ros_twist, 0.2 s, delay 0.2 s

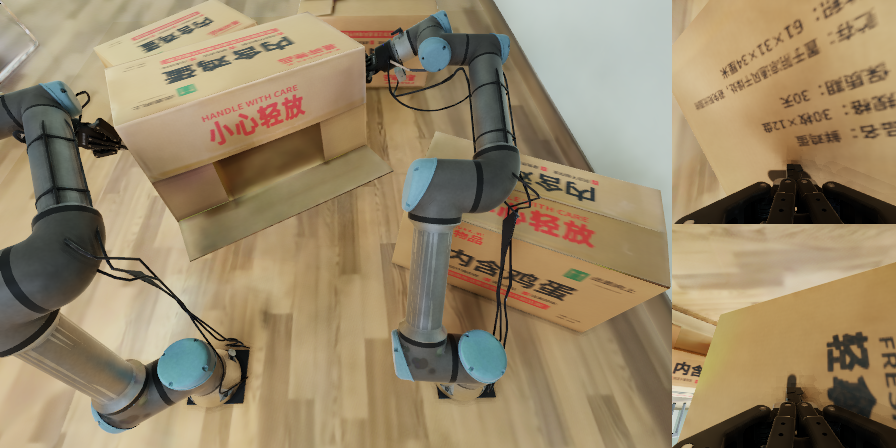R 783 -56 432, 3 86 -51, -100 4 1, 0. L 495 516 445, 18 -82 -54, -1 -55 84, 0. Camera -182 -19 1060, 56 1 -83, -2 -100 -2

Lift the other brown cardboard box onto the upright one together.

right_twist: {linear: {x: -0.023, y: -0.126, z: 0.099}, angular: {x: 0.11, y: 0.27, z: -0.29}}
right_gripper: {position: 0.000}
left_twist: {linear: {x: 0.024, y: -0.105, z: 0.099}, angular: {x: -0.07, y: 0.20, z: 0.10}}
left_gripper: {position: 0.000}
